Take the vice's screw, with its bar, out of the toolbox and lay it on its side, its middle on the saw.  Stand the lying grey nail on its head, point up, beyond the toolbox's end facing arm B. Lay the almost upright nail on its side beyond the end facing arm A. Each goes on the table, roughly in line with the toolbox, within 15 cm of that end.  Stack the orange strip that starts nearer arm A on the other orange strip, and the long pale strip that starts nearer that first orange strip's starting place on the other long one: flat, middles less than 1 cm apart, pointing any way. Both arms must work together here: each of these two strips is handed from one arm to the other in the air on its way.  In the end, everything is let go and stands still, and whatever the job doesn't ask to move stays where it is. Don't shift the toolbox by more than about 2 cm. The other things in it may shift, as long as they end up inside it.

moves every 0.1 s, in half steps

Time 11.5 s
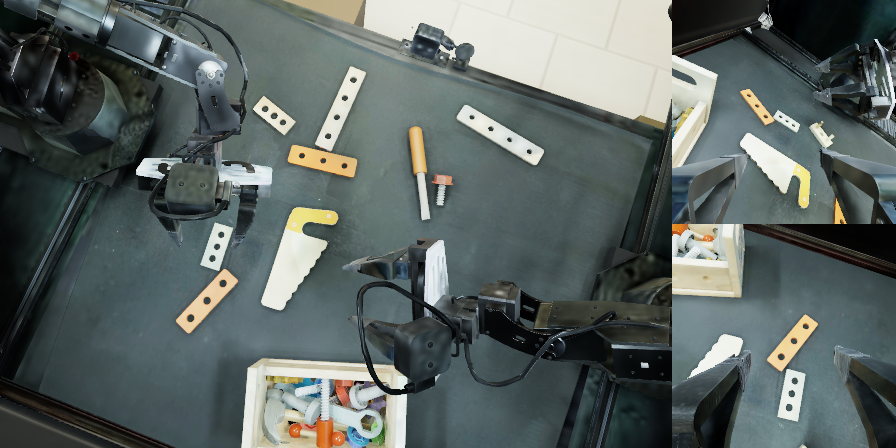C580 R460655272487561422401487506061 L504649257413546516507544410061

R503506509499492498500 L500518523492504495500
R507510519499482496500 L499536549485508488500
R509512526497476492500 L498544571479512484500
R515510531497472491500 L494540577479514484500
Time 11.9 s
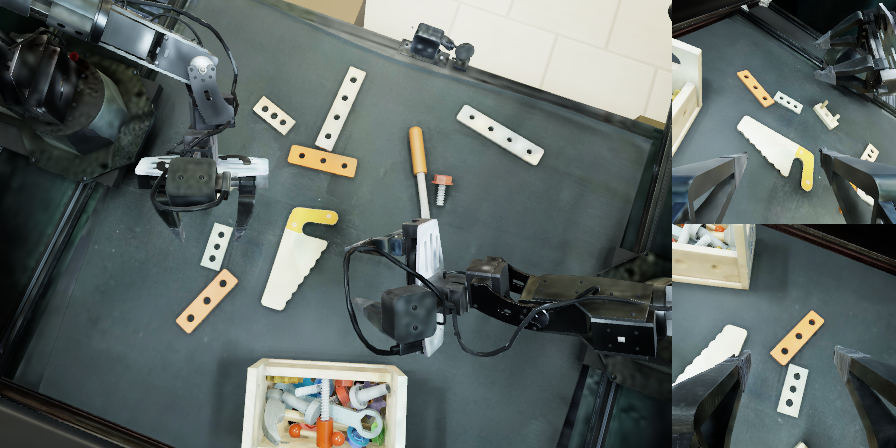C580 R460657274495561421401488497061 L505657265418555515507535407061

R515510531497472492500 L493534568480514486500
R513510531497472492495 L492534567478514487500
R513510531497470491495 L490534567479514484500
R513510531497472492500 L492534567482514485500
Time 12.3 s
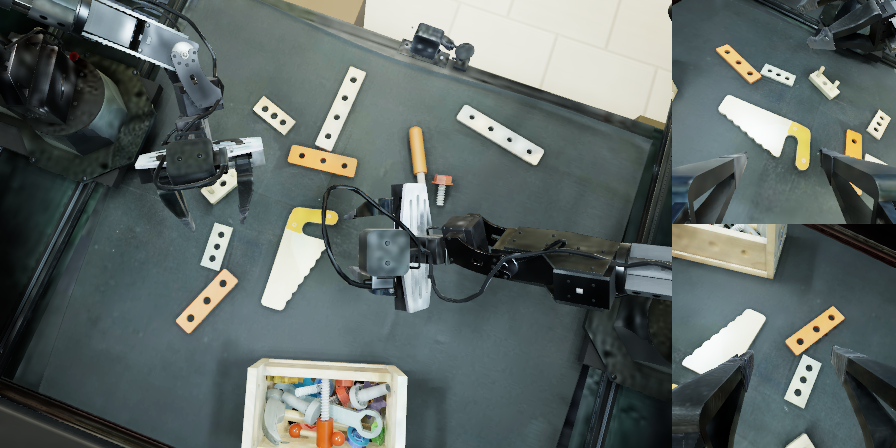C580 R462660280511560420402492481057 L505665276426566513501522402061

R514512533497472492500 L491532569484512485500
R514514533497472492500 L491534569483514483500
R513512531497472492500 L492530567484514485500
R513512531499472492495 L493530568486514484494
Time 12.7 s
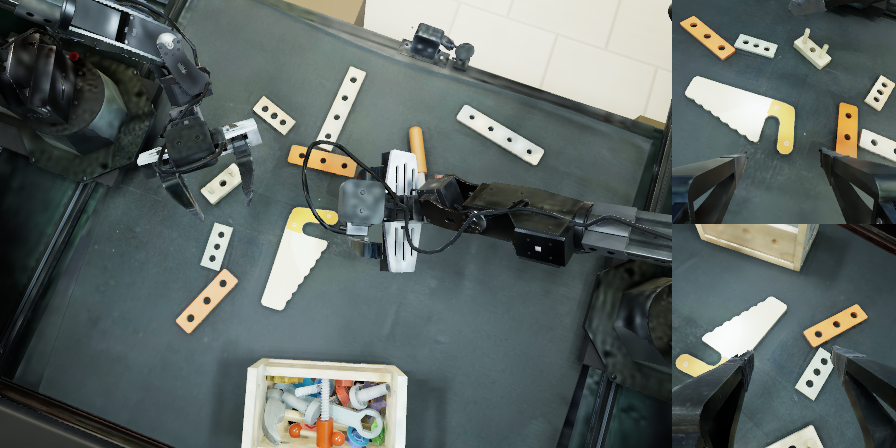C580 R463663285526558423406495465056 L505673287436576511496511401060

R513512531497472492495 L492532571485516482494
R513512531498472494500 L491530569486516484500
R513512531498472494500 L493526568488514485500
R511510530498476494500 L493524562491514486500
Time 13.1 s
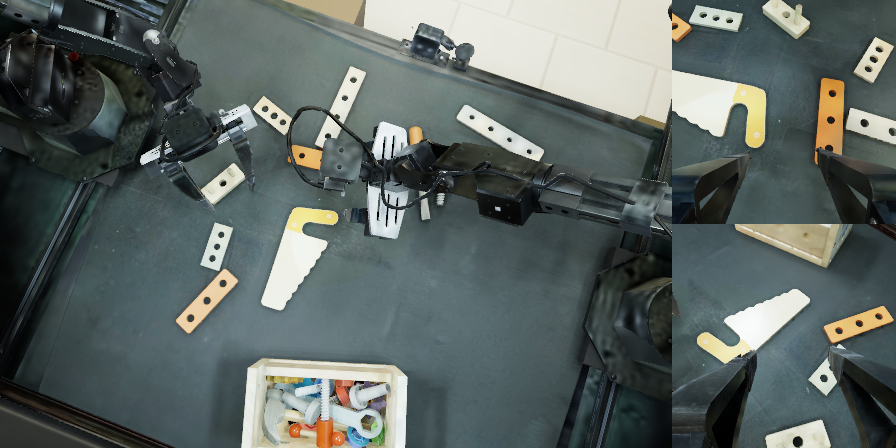C580 R465665289539556427413498452053 L505682297447584509488503401055

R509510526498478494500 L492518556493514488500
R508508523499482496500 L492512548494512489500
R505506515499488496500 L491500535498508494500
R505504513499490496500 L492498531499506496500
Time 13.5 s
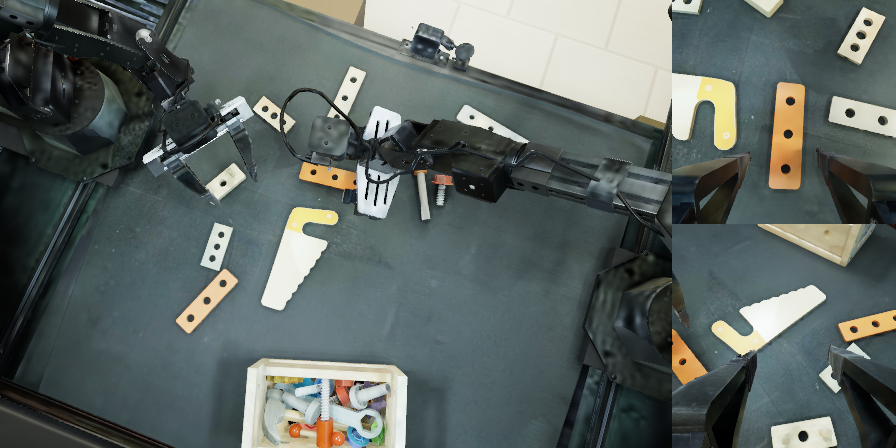C580 R466666292547554430417500444053 L505686304455589509482501402055

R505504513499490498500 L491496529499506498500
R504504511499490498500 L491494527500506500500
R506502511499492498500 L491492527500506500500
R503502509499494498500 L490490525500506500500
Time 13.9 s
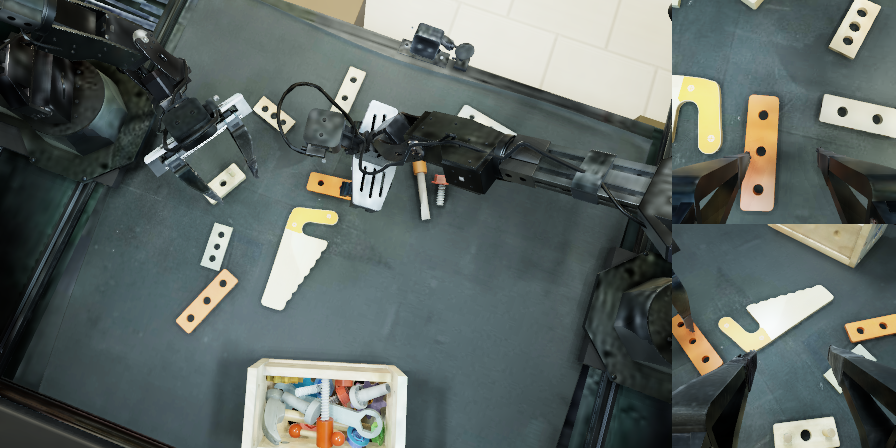C580 R467667293550553432420500440053 L505689306458590508480500402055

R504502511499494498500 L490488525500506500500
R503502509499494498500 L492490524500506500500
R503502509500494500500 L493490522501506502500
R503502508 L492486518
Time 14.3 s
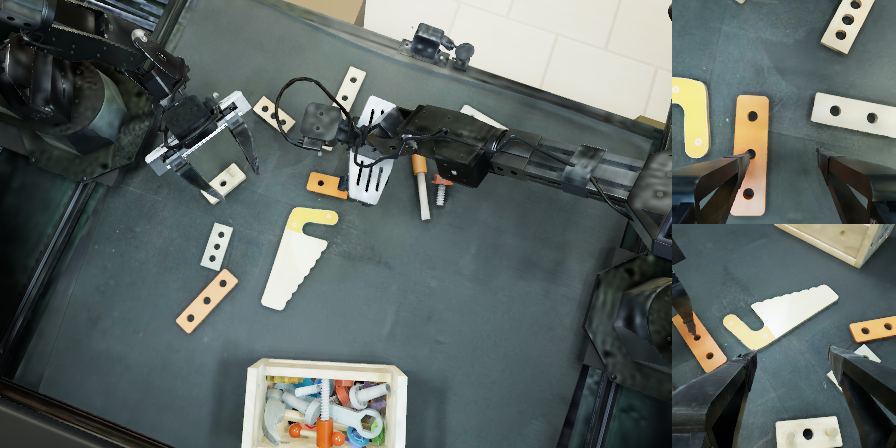C580 R467667294552553433421500439053 L505690309460591508478500402055

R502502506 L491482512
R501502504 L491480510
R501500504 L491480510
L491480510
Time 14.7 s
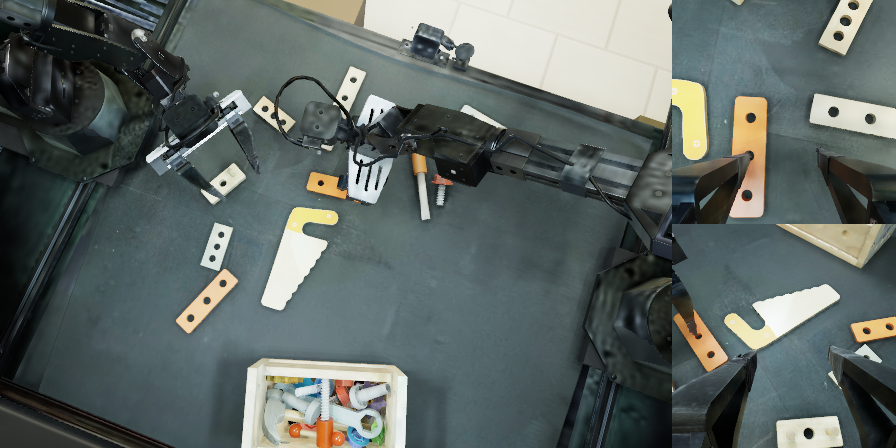C580 R467667295553553434422500438053 L504690309460591509478500402055

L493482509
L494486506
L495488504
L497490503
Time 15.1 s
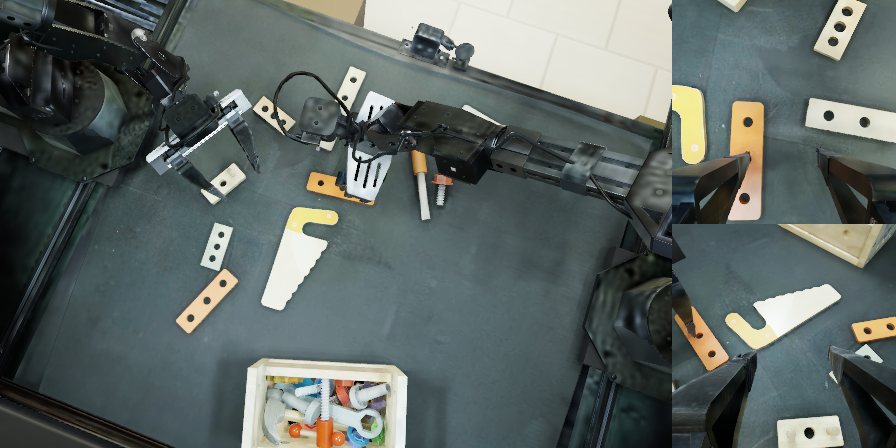C580 R467667295553553434422500438053 L504689310459591509477500403055

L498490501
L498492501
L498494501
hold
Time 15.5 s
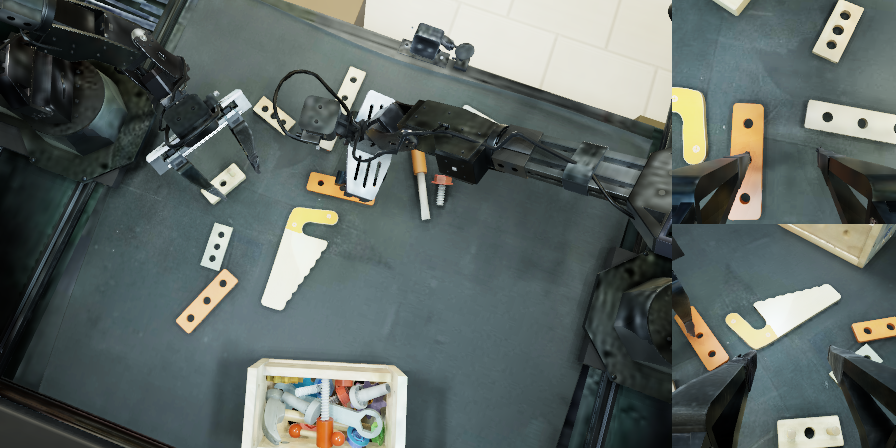C580 R467667295553553434422500438053 L504688310459591510477500403055

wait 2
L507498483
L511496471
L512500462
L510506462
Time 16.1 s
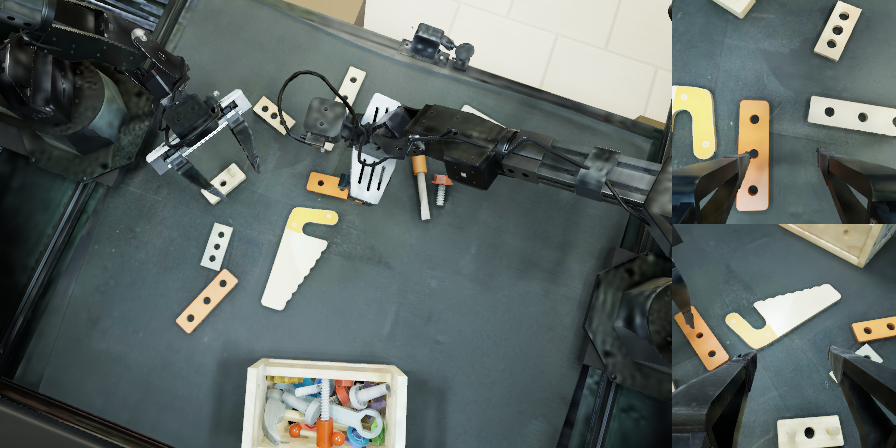C580 R467668295553553434422500438053 L505686308458590511475500403055

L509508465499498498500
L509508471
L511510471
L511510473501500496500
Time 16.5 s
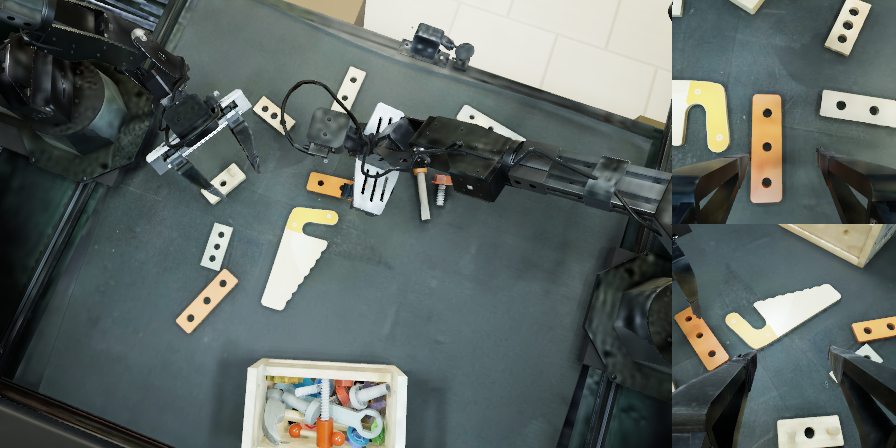C580 R467668295553553434422500438053 L506686304458590511475500403055

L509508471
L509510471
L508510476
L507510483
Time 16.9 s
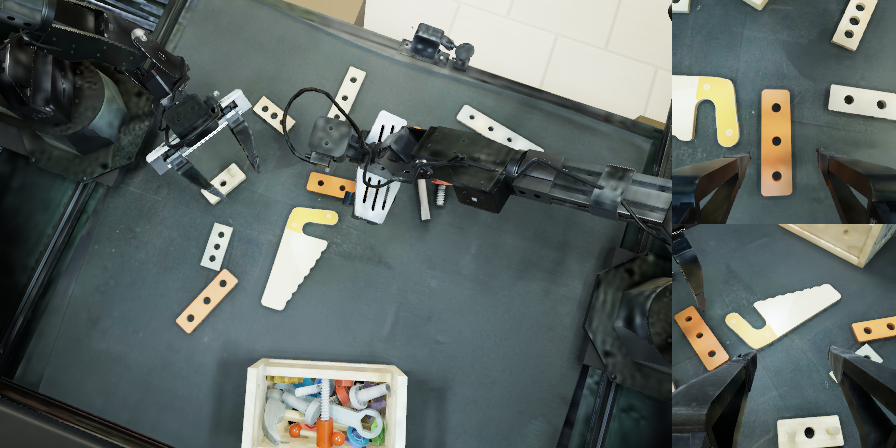C580 R467668295553553434422500438053 L506685302458590511474500403055

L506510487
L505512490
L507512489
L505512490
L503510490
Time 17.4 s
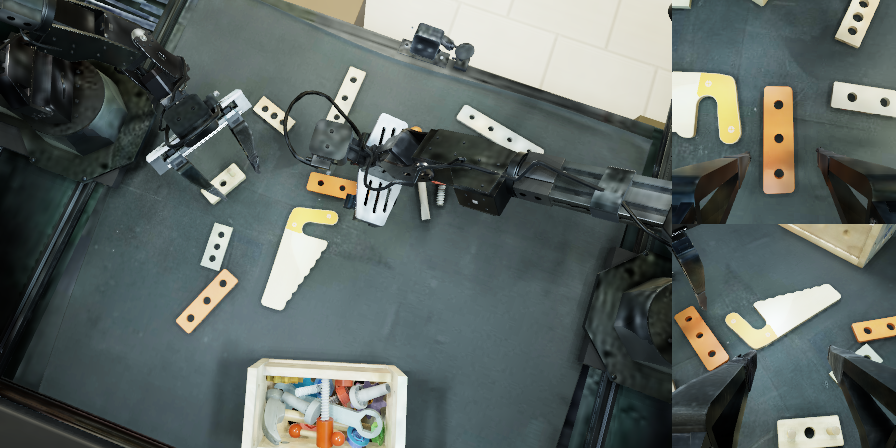C580 R467668295553553434422500438053 L507686301459590511475500403055

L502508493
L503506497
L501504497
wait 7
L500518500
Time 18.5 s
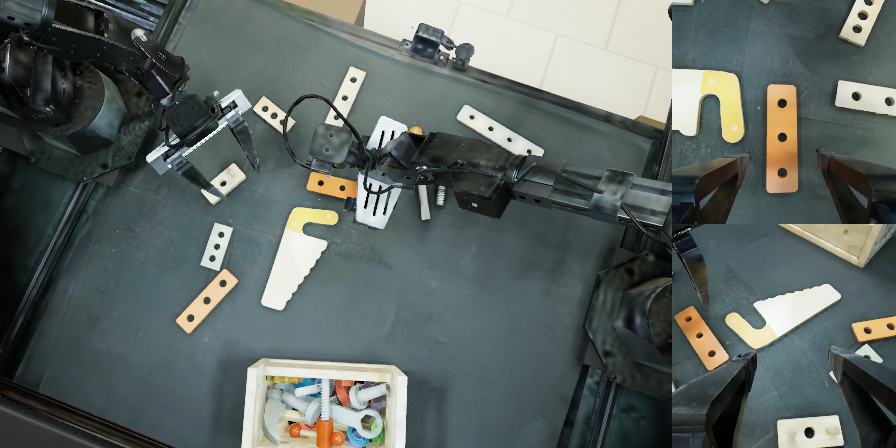C580 R467668295553553434422500438053 L507687300459590511475501403055

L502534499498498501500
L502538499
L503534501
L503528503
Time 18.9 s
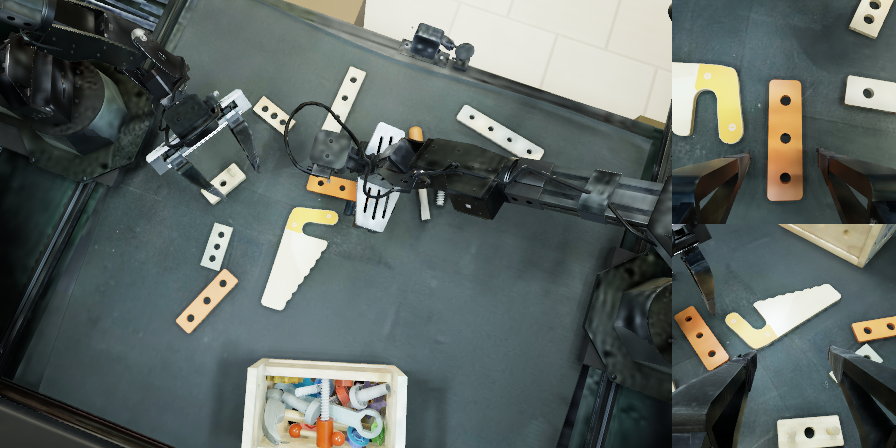C580 R467668295553553434422500438053 L507691299458590510476500403055

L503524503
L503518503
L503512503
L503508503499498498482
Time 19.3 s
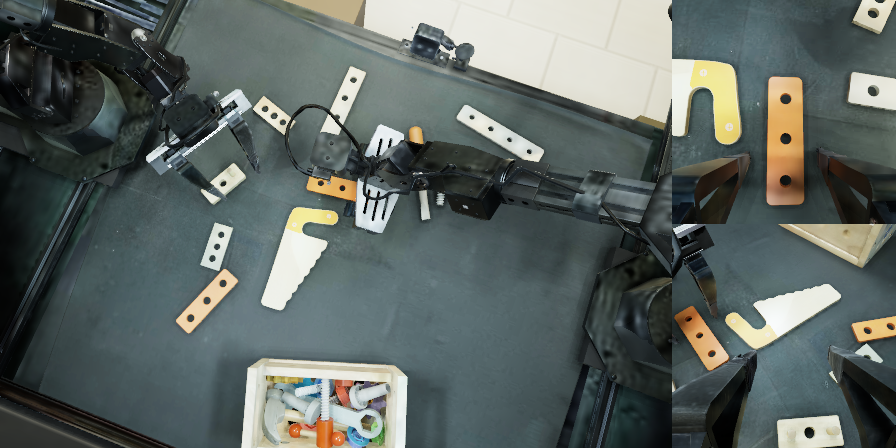C580 R467668295553553434422500438053 L507693299458590510476500403051

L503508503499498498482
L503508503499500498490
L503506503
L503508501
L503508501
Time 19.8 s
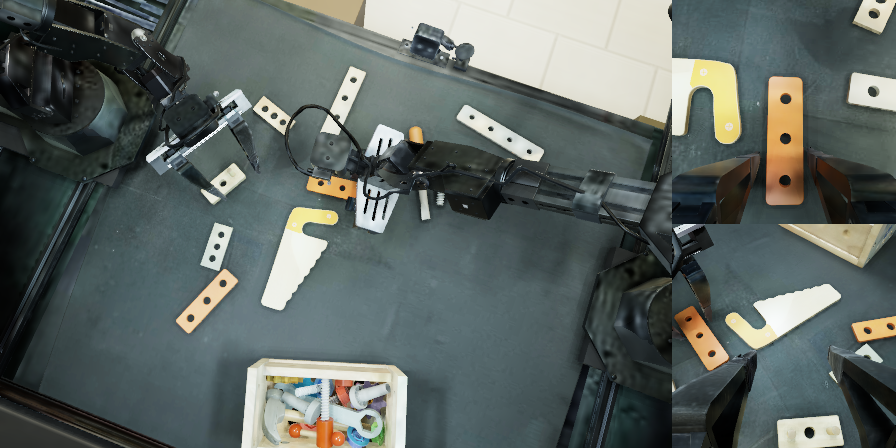C580 R467668295553553434422500438053 L507693300458590510477500403038

L503508501499500498477
L501506504500500500477
L502504499500500500485
L501506497499500498486
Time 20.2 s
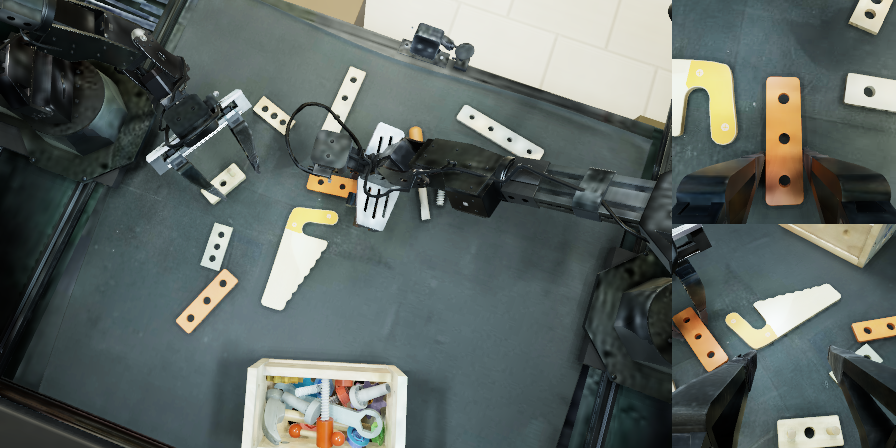C580 R467668295553553434422500438053 L507693300458590510476500403030

L501506496499500498486
L500474494
L495442491499504498490
L475424471500520500490
L448412455504534505490
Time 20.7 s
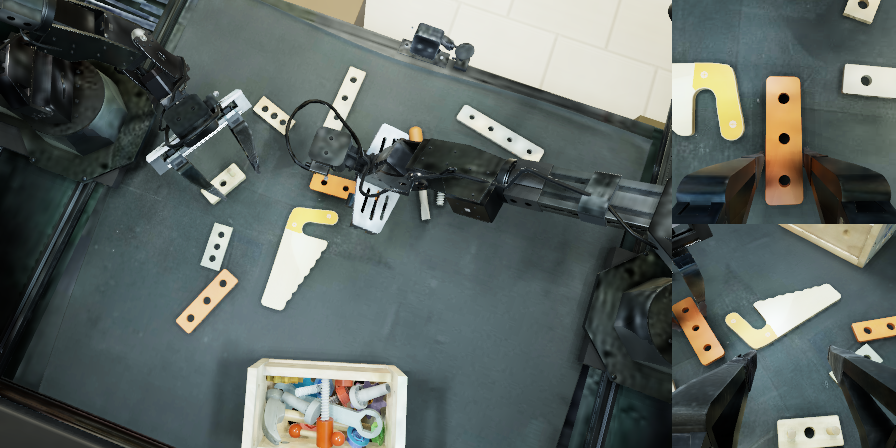C580 R467668295553553434422500438053 L507689297463592511466498406030

L434418441506536506490
L432426440509534507490
L449438463509522507490
L451442464506522506490
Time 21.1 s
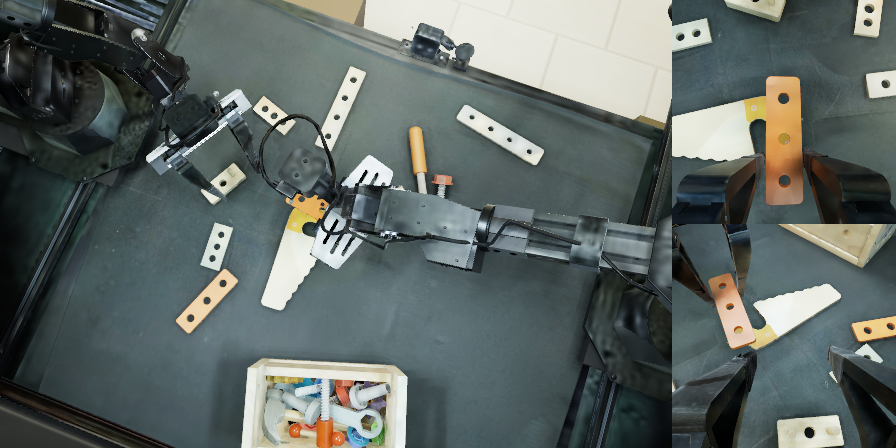C580 R467668295553553434422500438053 L498681287466592521447499415030

L448444461506532504490
L456456467504526505490
L457460462506520504490
L458460473504522505490
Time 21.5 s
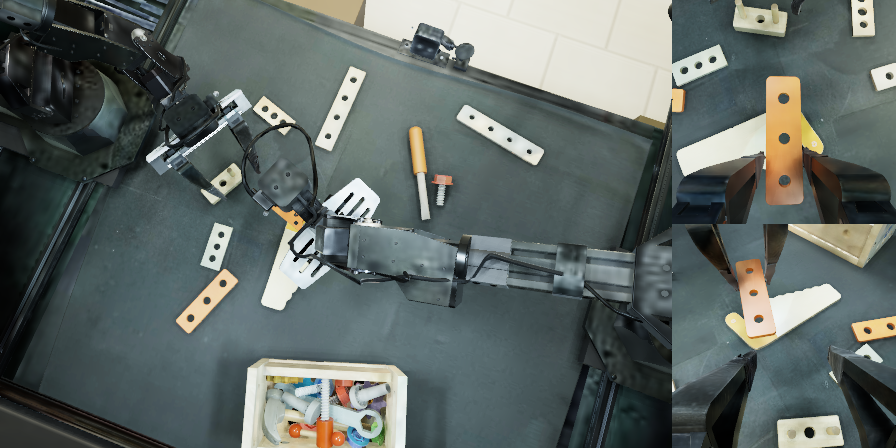C580 R467668295553553434422500438053 L492676281470592527433500426030

L460460476504522505490
L465464479504518505490
L467468491504512505490
L468472501504506505490
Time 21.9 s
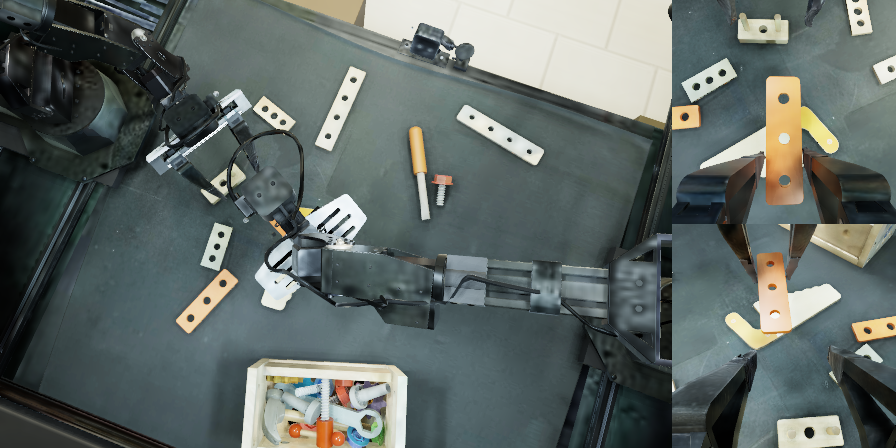C580 R467668295553553434422500438053 L487674277474591531426501433030

L471474508502504506490
L474472509502504506490
L474472509502506506490
L474472509502506506490
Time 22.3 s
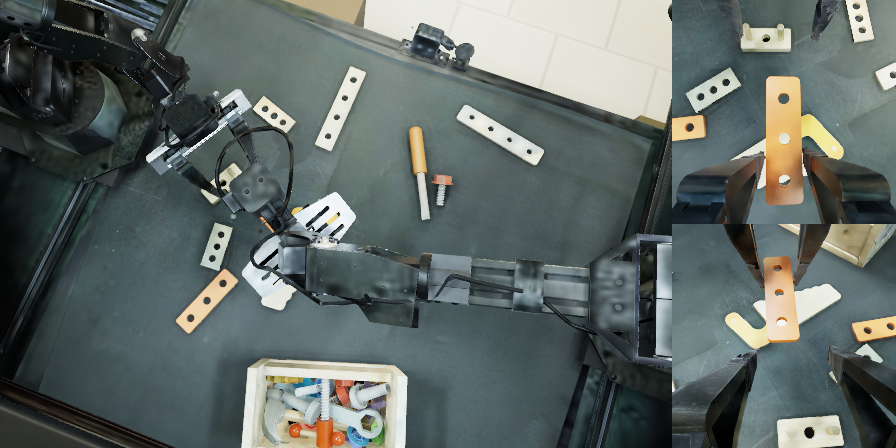C580 R467668295553553434422500438053 L484674278475591532424501435030

L474472509502506506490
L479472507503504508490
L485474505503502508490
L489474504502500506490
